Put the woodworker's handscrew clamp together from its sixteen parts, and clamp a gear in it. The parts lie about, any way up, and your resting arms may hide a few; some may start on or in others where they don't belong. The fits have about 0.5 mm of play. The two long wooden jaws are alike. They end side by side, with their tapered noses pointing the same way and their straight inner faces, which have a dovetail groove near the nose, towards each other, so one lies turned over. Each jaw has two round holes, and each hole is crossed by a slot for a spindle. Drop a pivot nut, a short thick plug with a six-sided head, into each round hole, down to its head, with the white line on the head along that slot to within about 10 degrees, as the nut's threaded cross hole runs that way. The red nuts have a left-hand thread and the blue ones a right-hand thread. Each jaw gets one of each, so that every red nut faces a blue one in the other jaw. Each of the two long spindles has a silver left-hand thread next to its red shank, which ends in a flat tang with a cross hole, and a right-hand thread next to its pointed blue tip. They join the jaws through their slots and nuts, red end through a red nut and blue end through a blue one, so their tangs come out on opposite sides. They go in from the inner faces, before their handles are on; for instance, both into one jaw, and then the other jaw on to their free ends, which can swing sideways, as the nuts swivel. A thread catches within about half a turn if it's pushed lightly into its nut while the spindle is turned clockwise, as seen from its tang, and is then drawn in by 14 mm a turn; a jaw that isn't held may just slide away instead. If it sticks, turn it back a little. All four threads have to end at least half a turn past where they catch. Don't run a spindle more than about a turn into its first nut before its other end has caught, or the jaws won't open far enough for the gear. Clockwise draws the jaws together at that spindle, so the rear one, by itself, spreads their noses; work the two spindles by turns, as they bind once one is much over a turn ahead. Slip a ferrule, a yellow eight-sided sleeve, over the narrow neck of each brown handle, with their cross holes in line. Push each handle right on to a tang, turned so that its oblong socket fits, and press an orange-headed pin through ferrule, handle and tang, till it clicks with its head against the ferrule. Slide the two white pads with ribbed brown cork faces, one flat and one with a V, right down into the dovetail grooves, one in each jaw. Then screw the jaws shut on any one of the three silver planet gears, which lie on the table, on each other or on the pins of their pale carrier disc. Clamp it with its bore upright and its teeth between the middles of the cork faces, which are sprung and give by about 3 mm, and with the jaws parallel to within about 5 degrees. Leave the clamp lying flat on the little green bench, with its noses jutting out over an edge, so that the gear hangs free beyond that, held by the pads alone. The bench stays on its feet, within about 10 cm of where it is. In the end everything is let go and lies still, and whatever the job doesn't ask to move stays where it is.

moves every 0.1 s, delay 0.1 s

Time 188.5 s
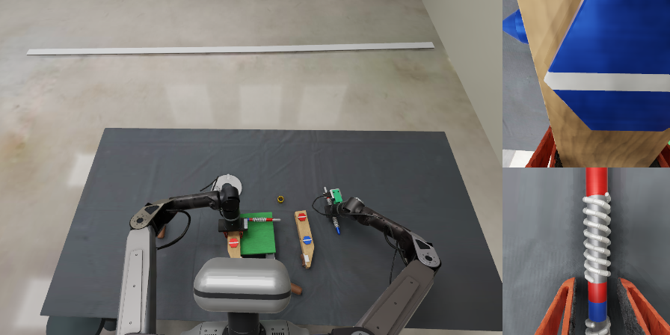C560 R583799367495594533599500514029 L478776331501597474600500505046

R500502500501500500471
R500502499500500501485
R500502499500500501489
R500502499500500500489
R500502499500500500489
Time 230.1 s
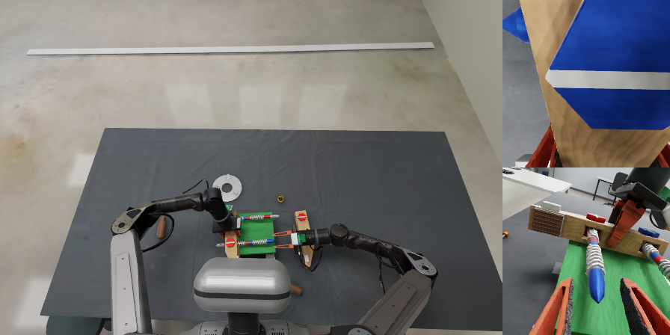C560 R515765325401514494491474596034 L477775331522594476597478505046

R505499502
R504498502
R505499502
R505499502
R505499502
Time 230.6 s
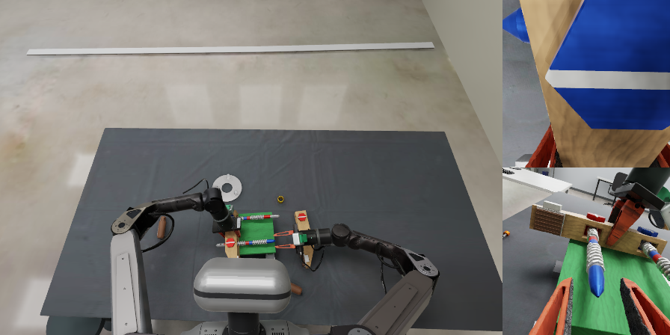C560 R517765325401514494491474596034 L477775331522594476597478505046

R504499502
R504499502
R504498502
R505499502
R505499503
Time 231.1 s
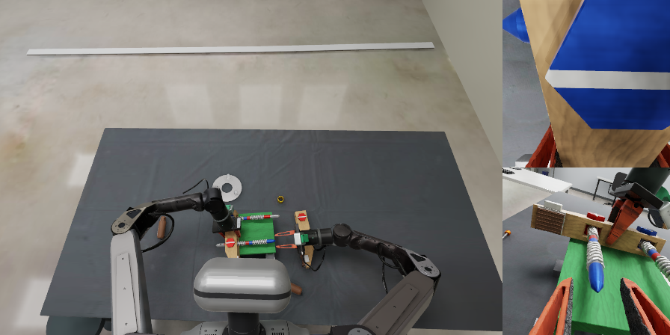C560 R518765325401514494491474596034 L477775331522594476597478505046

R504499502
R503499502
R502499502
R501499501
R501499501
R501499502
R501499501
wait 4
R503502502505495495538 L500500501500500502490
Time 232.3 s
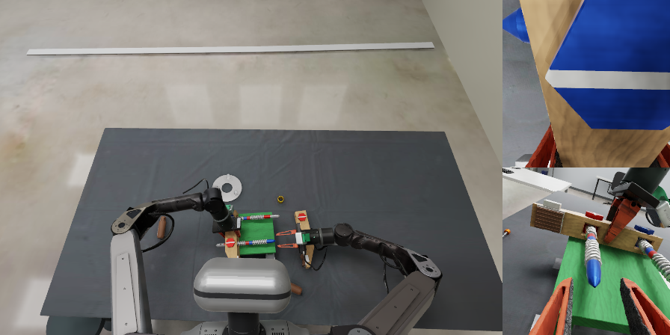C560 R519765326401514495491474596034 L477775331522594476597478505046

R507505503509491491538 L500501502500500504490
R509504508511490490524 L500501501500501506490
R508503508511489490506 L500501500500501506490
R507502508512489489500 L500501500500500506490
R506502508512489489500 L499501500499499506490
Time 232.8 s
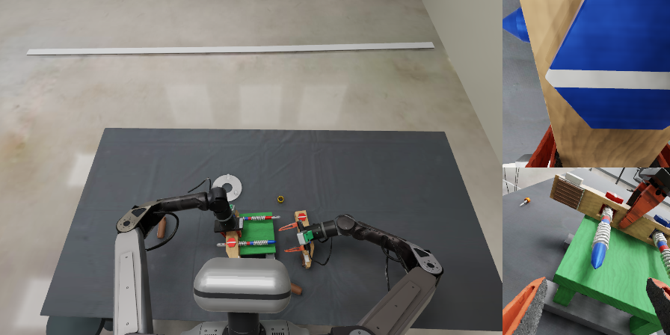C560 R524768327407532483471463588072 L478776331516596475599485505046

R507502508511488490500 L498501500499500504490
R507503508511488490500 L497500501
R506503509511489489500 L496500501
R506503508511489489500 L495500500
R506502507511489490500 L495501500
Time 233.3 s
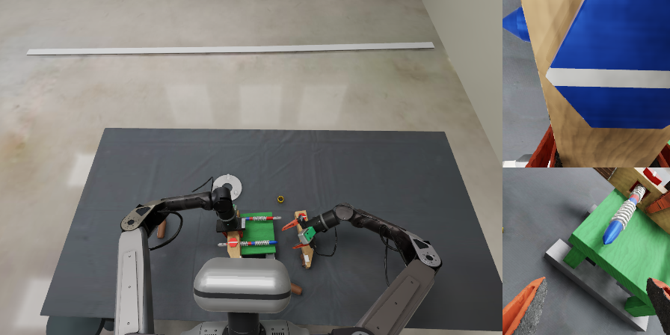C560 R530770330420554474447456573072 L479776332513596475599488505046

R505502506511489490500 L495500500
R506503506511488489500 L496500500
R506503506511488489500 L496500500
R505502506511488490500 L496501500
R505502506510488490500 L496500500
